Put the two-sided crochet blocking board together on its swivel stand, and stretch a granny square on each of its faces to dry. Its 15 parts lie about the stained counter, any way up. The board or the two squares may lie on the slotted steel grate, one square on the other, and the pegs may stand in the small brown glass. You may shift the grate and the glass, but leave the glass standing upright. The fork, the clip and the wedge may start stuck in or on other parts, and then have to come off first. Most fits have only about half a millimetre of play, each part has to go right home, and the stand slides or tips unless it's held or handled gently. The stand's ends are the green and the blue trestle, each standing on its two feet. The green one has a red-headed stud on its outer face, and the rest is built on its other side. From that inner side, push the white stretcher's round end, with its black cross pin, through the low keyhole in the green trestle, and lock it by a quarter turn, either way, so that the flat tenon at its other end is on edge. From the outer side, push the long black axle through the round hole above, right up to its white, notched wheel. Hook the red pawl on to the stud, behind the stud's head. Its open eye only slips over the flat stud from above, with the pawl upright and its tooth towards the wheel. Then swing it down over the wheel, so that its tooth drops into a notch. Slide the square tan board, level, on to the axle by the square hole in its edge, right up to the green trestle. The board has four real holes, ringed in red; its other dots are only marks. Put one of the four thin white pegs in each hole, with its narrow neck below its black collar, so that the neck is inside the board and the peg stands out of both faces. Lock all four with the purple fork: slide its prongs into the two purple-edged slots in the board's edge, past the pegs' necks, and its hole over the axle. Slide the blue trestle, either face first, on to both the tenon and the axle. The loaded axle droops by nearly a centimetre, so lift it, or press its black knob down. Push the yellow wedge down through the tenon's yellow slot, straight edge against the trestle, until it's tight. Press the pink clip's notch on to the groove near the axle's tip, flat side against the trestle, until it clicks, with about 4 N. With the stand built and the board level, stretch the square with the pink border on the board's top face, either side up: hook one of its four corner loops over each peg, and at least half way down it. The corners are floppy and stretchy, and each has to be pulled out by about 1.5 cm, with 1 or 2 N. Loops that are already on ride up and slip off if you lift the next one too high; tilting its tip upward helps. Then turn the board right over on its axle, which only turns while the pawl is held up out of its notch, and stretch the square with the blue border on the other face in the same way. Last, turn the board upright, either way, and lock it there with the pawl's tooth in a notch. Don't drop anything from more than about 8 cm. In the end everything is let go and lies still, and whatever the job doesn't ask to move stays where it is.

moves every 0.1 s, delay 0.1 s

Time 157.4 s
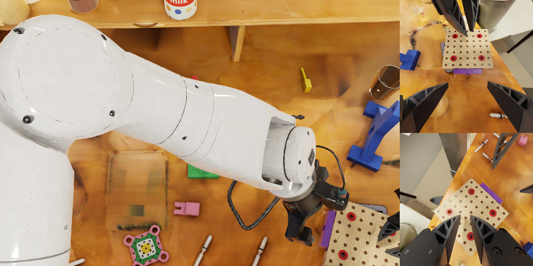C565 R586678274463591482457501590020e611546252 L554679286545588482464500407089e463570294

R500505500
R499505500
R500505501
R499505501
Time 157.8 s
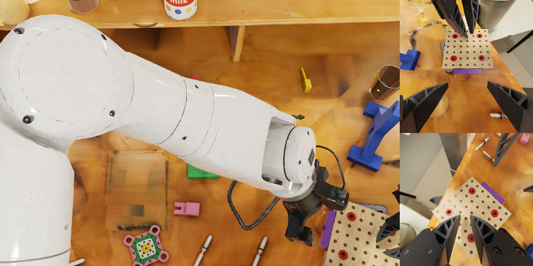C565 R586680273463591482457501590020e612547252 L554679286545588482464500407089e463570294

R500505501
R500505501
R500505501
R499505501
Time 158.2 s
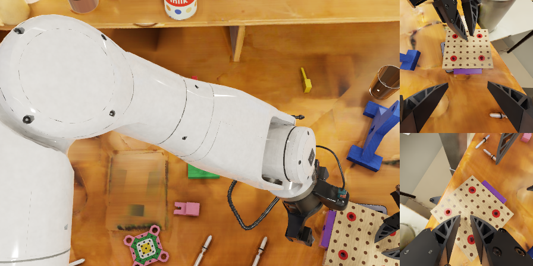C565 R586681273463591482457501590020e613549253 L554679286545588482464500407089e463570294

R499505500
R500504500
R500504501
R500504501
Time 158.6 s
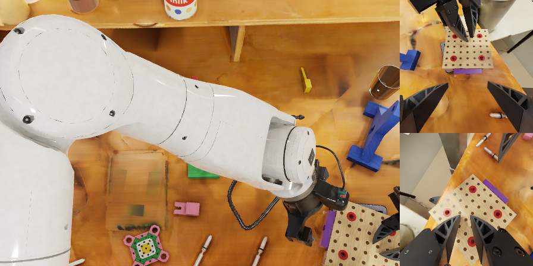C565 R586683273463591482457501590020e613551254 L554679286545588482464500407089e463570294

R499504501
R499503501
R500502501
R500502500
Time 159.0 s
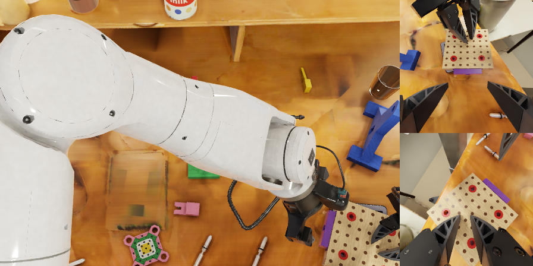C565 R585684273463591482457501590020e614552254 L554679286545588482464500407089e463570294

R500502500
R500502500
R500502501
R500502501
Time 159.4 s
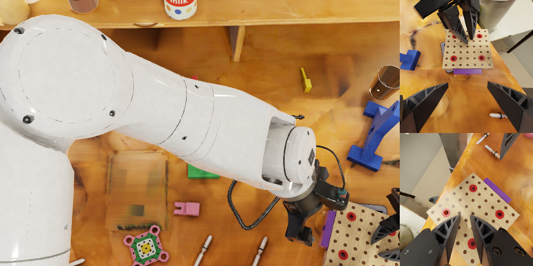C565 R586685273463591482457501590020e614552254 L554679286545588482464500407089e463570294

R500502501
R500502501
R500502501
hold
